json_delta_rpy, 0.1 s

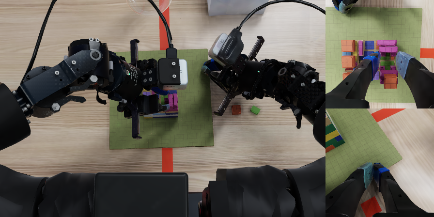R 317 -81 14, 41 67 -62, 85 -53 0, 0. L 237 -1 69, -1 -53 -85, -100 -1 1, 22. Camera -15 -2 849, 29 1 -96, -3 -100 -1

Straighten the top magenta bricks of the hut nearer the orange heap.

{"left": {"position": {"x": 1.3, "y": -0.3, "z": 0.9}, "grip": 0.12}}
